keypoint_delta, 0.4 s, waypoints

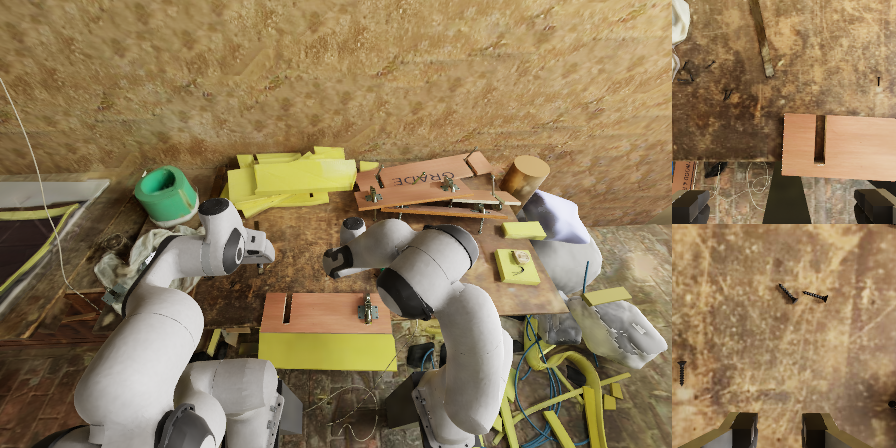R 48 1012 578, -1 100 1, 99 1 11, 24. L -291 763 437, -1 100 2, 100 1 4, 78. Camera 1091, -1 79 62, 100 1 0

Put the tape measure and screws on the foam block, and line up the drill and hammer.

R448517495507500499498499497
